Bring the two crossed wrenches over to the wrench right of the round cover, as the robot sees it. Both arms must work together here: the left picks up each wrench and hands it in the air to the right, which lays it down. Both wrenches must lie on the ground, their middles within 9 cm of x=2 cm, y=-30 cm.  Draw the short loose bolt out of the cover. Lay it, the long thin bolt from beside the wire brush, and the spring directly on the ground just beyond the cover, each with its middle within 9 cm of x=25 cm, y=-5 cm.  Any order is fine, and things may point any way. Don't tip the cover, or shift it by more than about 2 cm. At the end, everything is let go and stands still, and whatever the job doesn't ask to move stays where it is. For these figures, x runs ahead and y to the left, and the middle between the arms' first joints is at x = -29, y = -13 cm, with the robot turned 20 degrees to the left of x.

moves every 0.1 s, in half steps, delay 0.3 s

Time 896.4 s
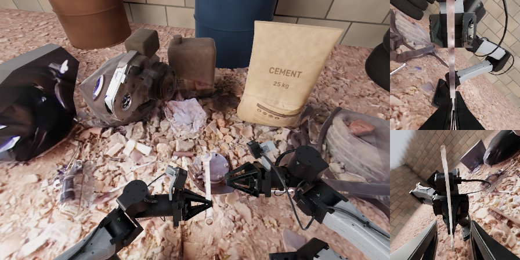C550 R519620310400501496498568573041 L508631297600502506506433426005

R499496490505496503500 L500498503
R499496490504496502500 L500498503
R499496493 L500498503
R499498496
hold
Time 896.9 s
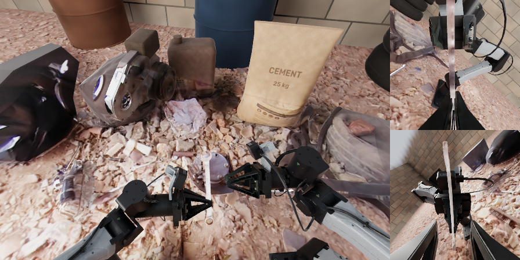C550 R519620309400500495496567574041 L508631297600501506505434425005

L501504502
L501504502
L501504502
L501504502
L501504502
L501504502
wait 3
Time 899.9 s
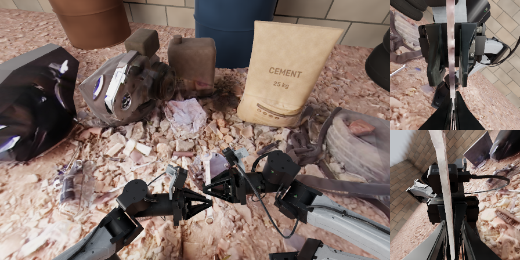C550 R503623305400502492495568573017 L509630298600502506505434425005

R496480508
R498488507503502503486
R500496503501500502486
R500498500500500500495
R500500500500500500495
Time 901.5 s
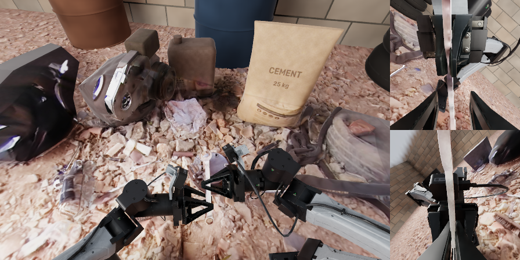C550 R502620307400501494495566575005 L509630298600501505505434425039

R502496499
R502496499
R502496499
R518496503 L477502501
R535498505 L456502500
R553508523505508493495 L440508509501496504490
R563524541507516486495 L435522510499494508490
R569556564513526468495 L449548532501488520495
R574578582517532457495 L461566553500480528500
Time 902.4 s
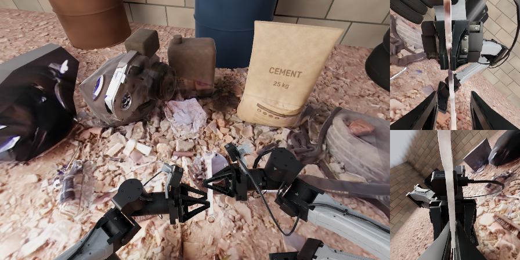C550 R505619308400500495496565576005 L505628299600500508506436423038

R586588584518532446495 L462588586503472541500
R598594577520532439495 L455592611511464551500
R609598555516526435495 L438602622513462562500
R614606537509520430495 L425612620514462569500
R621606511501512429495 L413610611510470578500
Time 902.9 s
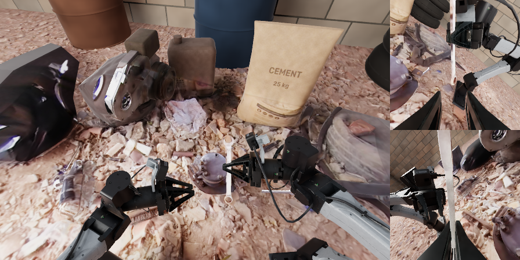C550 R520625324403517518524555580005 L495634310597511522524442422031

R624604490495506429495 L408610611507478583500
R624600461486494431495 L401608609499488589500
R622598443479486431495 L397610604492498593500
R613596424467474436495 L392612595484508594500
R605596407460464440495 L390614587477516595500
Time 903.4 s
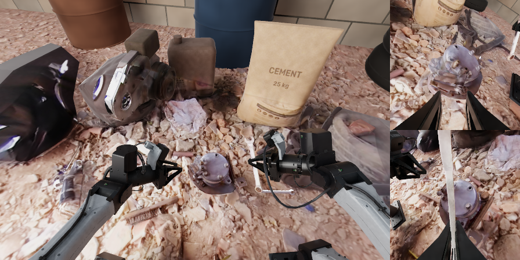C550 R544638333422550537556531577005 L481652338577546545562467429031

R590598402450452446495 L388622572468526592500
R577598399442442452495 L389626564461534590500
R560606416437436459495 L391630544456540584500
R549612431436432464495 L392632527450544578500
R536630446438430466495 L403620503449544566500
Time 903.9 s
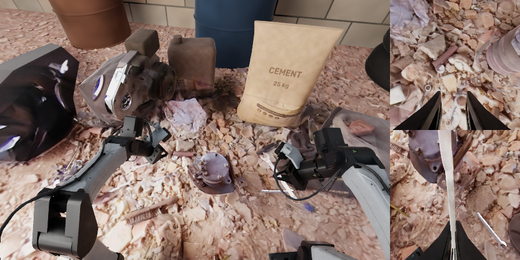C550 R566653327445581520557519580005 L463669365543581539567500426031

R529642457439428465495 L412606488448542556500
R521640454443430467495 L428582469453534544500
R523634450447436468495 L441562461457526533500
R525608443455448475495 L459538454465516521500
R524586441459458479495 L473522455473508512500
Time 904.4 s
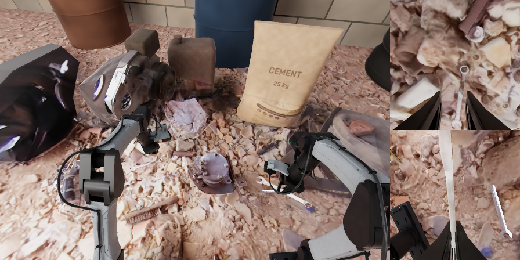C550 R574679323470591473530536589005 L447691380511598516545510411031

R521564441466472487495 L483516454478502508500
R517554442470482492495 L487514459481500505500
R512546440472490495495 L488514461481498503500
R508542438472492497495 L489514462481498503500
R506526438472494497495 L492512465483498501500
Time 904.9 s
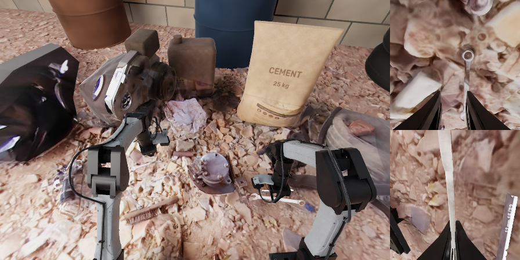C550 R576700323493589456511545589005 L442695379501600507535507407031

R506510438472496497495 L493512472486498502500
R504498436470496499495 L496512480490498501500
R505494434470498499495 L498510488493500501500
R505494431469498500495 L501508494
R505492431467498498495
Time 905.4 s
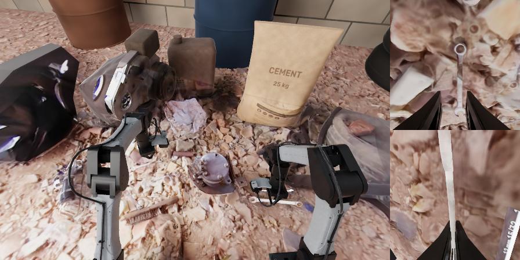C550 R577707324496590456509544589005 L441696375500600502535502406031

R503492435470498499495
R503486448476498499495 L501496504
R501484460482498500495 L501496504
R501486473487500500495 L501496504
R499490483490500501495 L501496504
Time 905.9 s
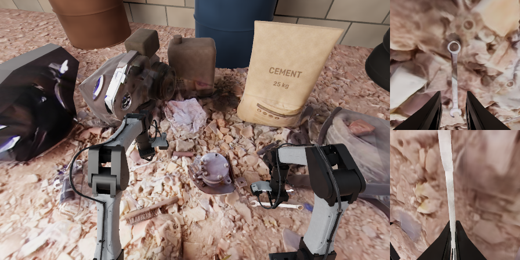C550 R577708319497587451509549587005 L441697374499600498535498406031

R499494490 L501496504
R499496496 L501496504
L501496504
L501496504
R500502503 L501496504
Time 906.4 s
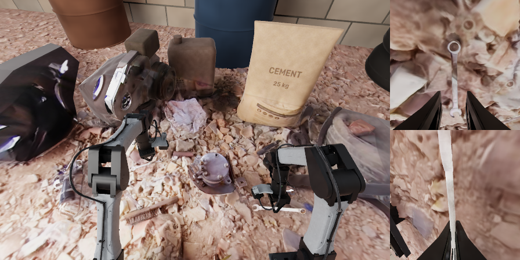C550 R578706315497583445508555583005 L441697374499600498535498406031

R500502503 L501496504
R499502506 L501496504
R501502504 L500496503
R499500506
R499500506
R499500506
R499500506
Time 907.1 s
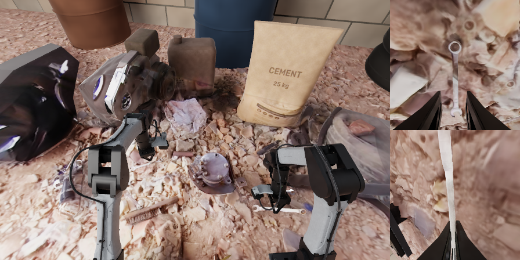C550 R577706315497583444508556582005 L441697374499600499535499406031

R499500506
R501500504
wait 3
R500500503502500499519 L503518500
R501500502502500499519 L503538500500498500500
R501500502502500499514 L506558498
L508570494500496500500
R501484510 L507568496
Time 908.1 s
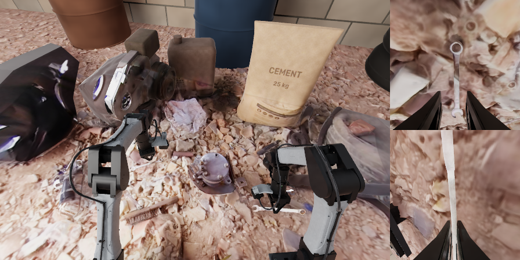C550 R577706315497583444508556583016 L441698375499600500535500406031

R501470520 L504566499
R502454527 L503546503
R504446523 L503536500
R505440512 L502528493494498499485
R505438503 L502526490493498501485
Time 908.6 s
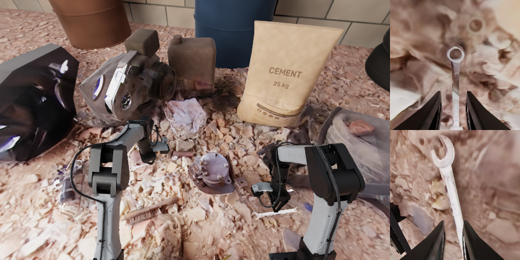C550 R577704318497584445508555583023 L441706374500600501536501407031

R506442501 L502526490493498501492
R507456496 L502526490493498501500
R506462495 L501520492494498499484
R506466495 L502512493497498500484
R504466499 L502512496
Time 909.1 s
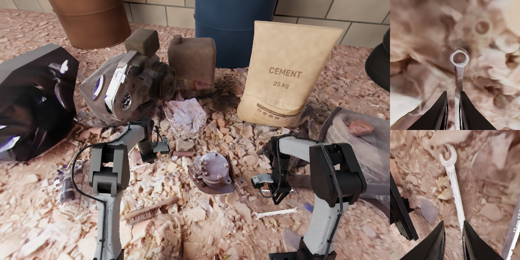C550 R577696322497583445508555583023 L441708375500600501537501407016

R506466501 L501512494
R506468501 L502512493
R506468501 L501512494
R506470501 L501512494
R506476501 L501512494
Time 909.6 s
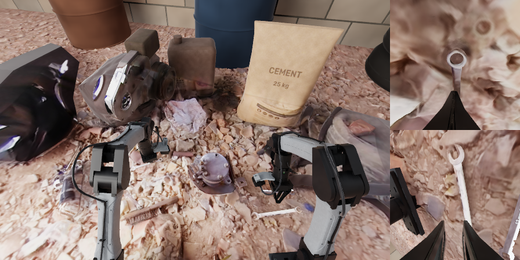C550 R577691321497583444508556582023 L441708375500600501538501407000

R506482501 L501512494
R506486501 L501512494
R506488501 L501512494
R504490502 L501512494
R504494502 L501512494
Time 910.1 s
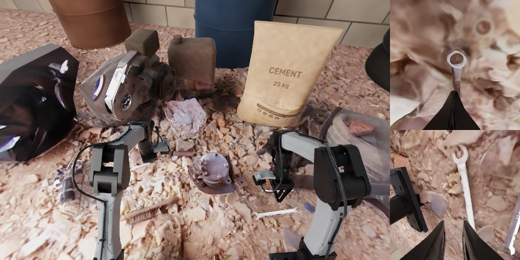C550 R577689321497582443508557582023 L441708375500600501538501407000

R503498503 L501512494
L501512494
L501512494
L501512494
L501512494
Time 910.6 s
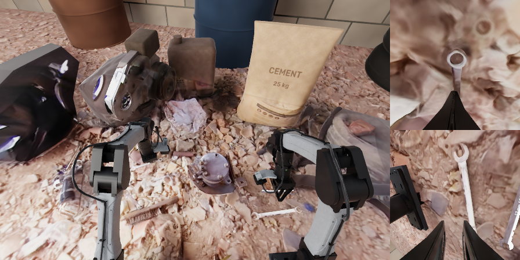C550 R577687321498583445508555583023 L441708375500600501538501407000

L501512494
L501500494497500500523
L501488494497502500523
L513490494494502499516
L520492493494502499500
L522492495
L519498495
L515504496
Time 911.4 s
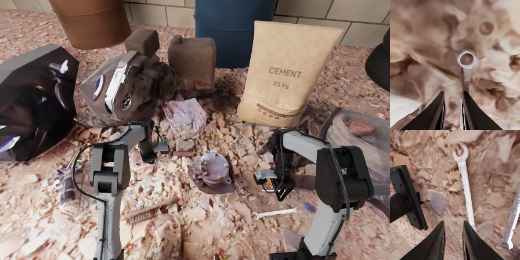C550 R577687321498583445508555583023 L441708375499600501538502407023

L509508495
L509512495
L509518495
L509522495
L509522495496500498496
L509522495
L510522497
L509522498
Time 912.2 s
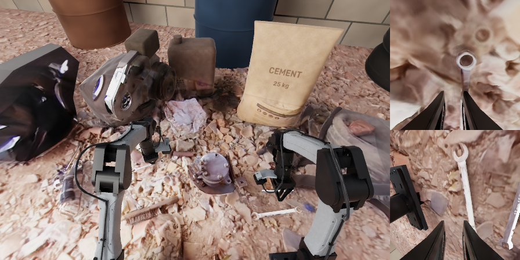C550 R577687321498583445508555583023 L442708375499600501538501407022

L509522498
L509522498
L509522498
L509522498
L509522498
L509522498
L509522498
L509522498
L509522498
L509522498
L507508499
L506496498
L504484499
L504472499
L509474495499502498507
L515476490500502497507
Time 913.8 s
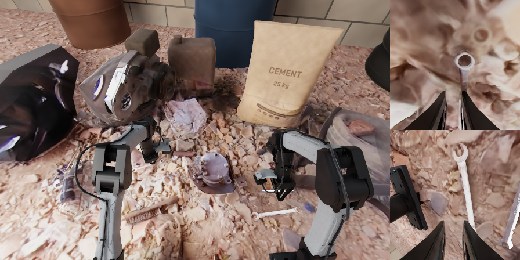C550 R577687321498583445508555583023 L442708375499600500538500407019

L521476488
L524478485
L523486486
L518494490
L513500494
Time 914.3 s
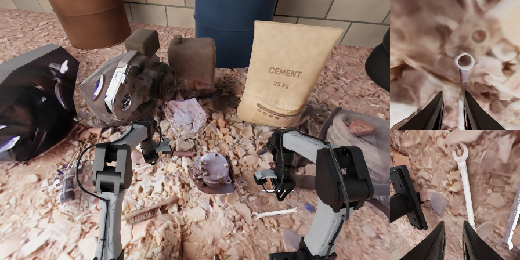C550 R577687321498583445508555583023 L443708374498600499538499408026

L513500494
L513506494
L513510494
L513516494
L513522494
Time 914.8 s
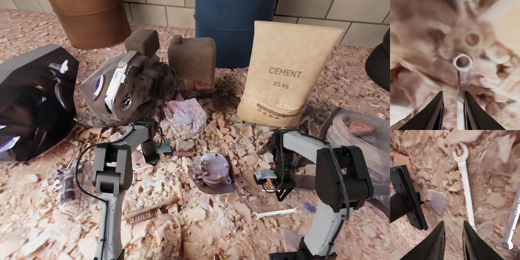C550 R577687321498583445508555583023 L444708373498600499538500407026

L513522494499502498493
L513522494497502497493
L512522495499502498495
L510520497
L512522498
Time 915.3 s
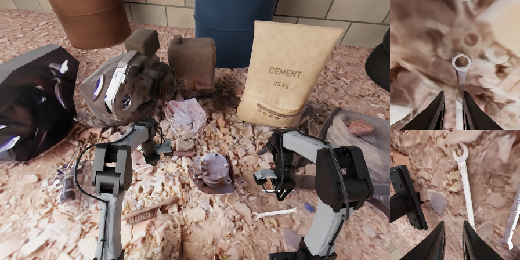C550 R577687321498583445508555583023 L444708373498600499538500407021

L510520497
L510522497
L510522497
L510520497
L510520497
L510520497
L510520497
L510520497
L510520497
L509510498
L509498498
L507488499
L507478502
L506466501
L504456502
L510454499
L517456502
L517460502
L515460503505502496514
L509462505505502496514
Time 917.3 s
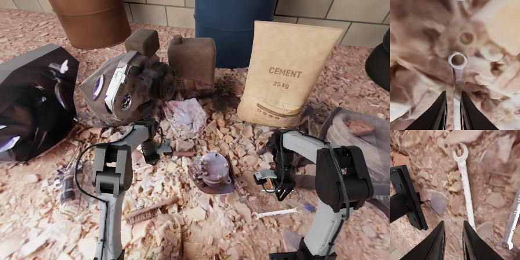C550 R577687321498583445508555583023 L444707372498600498538499407019

L508462506505500496507
L508462506505500496500
L508462506505500496500
L506464508505502496500
L505470506506502498500
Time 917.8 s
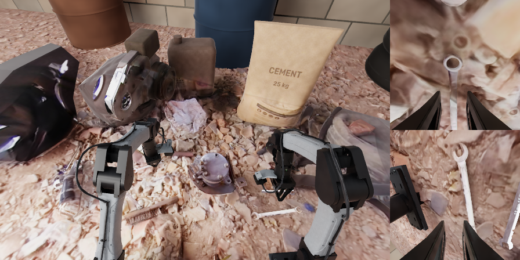C550 R577687321498583445508555583023 L445707372498600497538498407032

L504474505
L503478503
L503484503
L502494499
L500504497
